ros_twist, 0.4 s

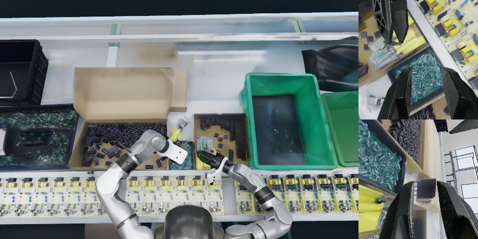R 297 -57 132, 48 84 -25, 41 4 91, 23. L 277 17 171, -16 -55 -82, -84 51 -18, 30. Camera 78 21 1006, 39 0 -92, -1 -100 -1

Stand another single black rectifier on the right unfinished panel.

right_twist: {linear: {x: -0.047, y: 0.049, z: -0.004}, angular: {x: -0.32, y: -0.42, z: 0.45}}
right_gripper: {position: 0.018}
left_twist: {linear: {x: 0.000, y: 0.000, z: 0.000}, angular: {x: 0.00, y: 0.00, z: 0.00}}
left_gripper: {position: 0.029}
